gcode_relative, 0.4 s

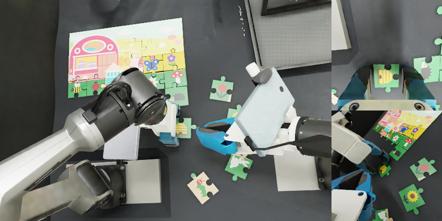R 86 5 104, 27 78 -56, 64 -58 -50, 0. L 119 82 14, 1 0 -100, 99 -14 1, 56. Camera 1 0 703, 23 14 -96, -9 -98 -16

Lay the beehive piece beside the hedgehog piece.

T2 G91 G1 X0.2 Y-0.8 Z0.0 A0.1 B0.1 C-0.2 S40.5
